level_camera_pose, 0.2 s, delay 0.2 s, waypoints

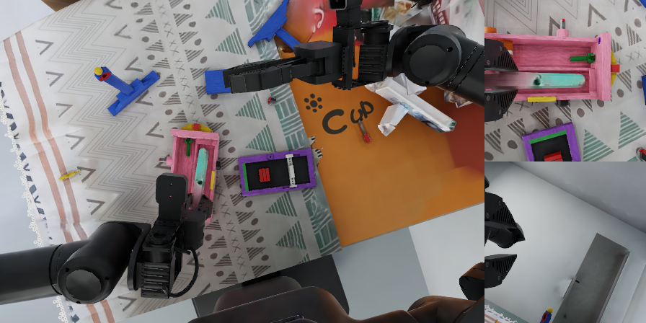R -9 498 124, -94 -21 -27, -30 87 40, 35. L -98 719 -93, 4 98 21, 99 -2 -10, 23. Camera 808, 1 100 -1, 100 -1 0
R498624281406479473470587540035 L475680227504598521599498490023

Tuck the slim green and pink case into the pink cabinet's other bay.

R498624281406479473470587540036 L476687230503596528600499490000
